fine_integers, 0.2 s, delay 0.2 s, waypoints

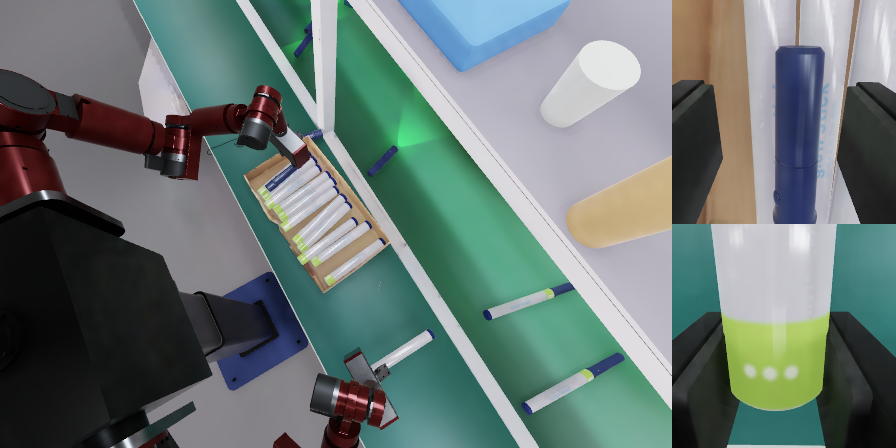R 361 -324 54, 6 0 -100, 1 -100 0, 25. L 468 294 91, 7 2 -100, 24 -97 0, 39. Camera 344 -169 940, 16 25 -96, 87 -49 2
36090,-32444,5382,-31360,-176,-927,2457,46838,29450,9097,-31089,-3833,-1043,3872

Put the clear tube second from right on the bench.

35931,-32438,4169,-31369,-146,-925,1396,46835,29463,9090,-31068,-3889,-1084,3776
